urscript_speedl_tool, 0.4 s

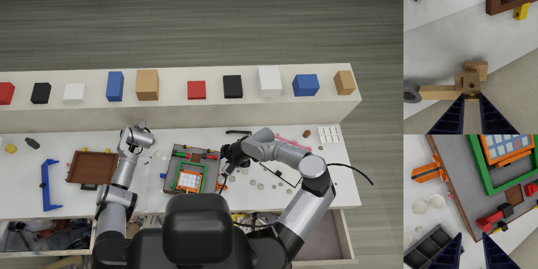R 109 1208 430, -39 92 1, -81 -34 48, 29. L -340 1259 568, -32 88 34, -90 -40 18, 21. Camera 1341, 1 91 42, 100 -1 0

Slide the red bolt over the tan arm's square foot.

speedl(in_tool([-0.033, 0.051, -0.018, 0.12, -0.14, -0.63]), a=5) # right
rq_move(185) # right
speedl(in_tool([0.000, 0.000, 0.000, 0.00, 0.00, 0.00]), a=5) # left
rq_move(255) # left
